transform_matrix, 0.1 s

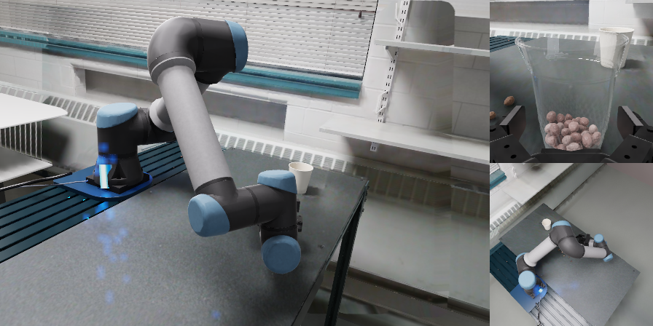R 516 25 56, -42 89 -20, 91 42 -1, 83. Camera 820 -839 532, -39 85 -35, 89 45 9
matrix: -0.078 0.906 -0.416 0.516 0.187 0.423 0.887 0.025 0.979 -0.008 -0.202 0.056; gripper: 0.083

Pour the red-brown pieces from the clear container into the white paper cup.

matrix: -0.082 0.906 -0.415 0.507 0.190 0.423 0.886 0.046 0.978 -0.006 -0.207 0.051
